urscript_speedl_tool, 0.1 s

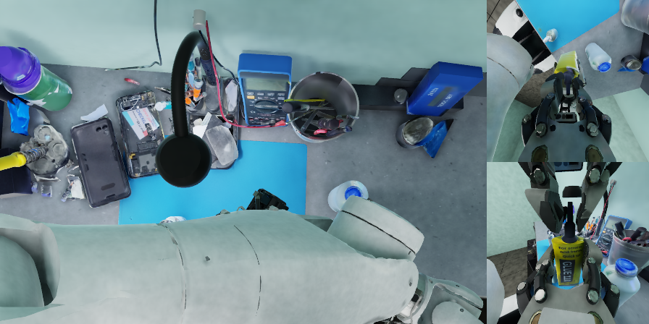R 71 720 -48, -86 -17 48, 49 1 87, 48. L 80 670 -50, -1 100 -2, 51 2 86, 15. Camera 890, -6 99 11, 100 6 0

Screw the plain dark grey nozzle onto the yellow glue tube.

speedl(in_tool([0.000, 0.000, 0.000, 0.00, 0.00, 0.00]), a=5) # right
rq_move(248) # right
speedl(in_tool([0.000, 0.000, 0.000, -0.02, -0.04, 0.06]), a=5) # left
rq_move(233) # left
